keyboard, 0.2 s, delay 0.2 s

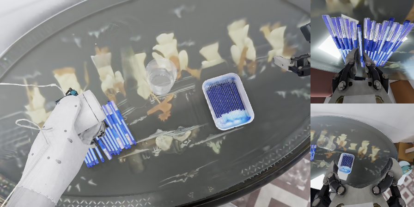R 328 757 366, -39 57 73, 88 -2 48, 126. L -171 1015 203, 0 100 0, 84 0 54, 8. Camera 1029, 0 96 28, 100 0 0

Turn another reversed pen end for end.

L> d1 r7 x8
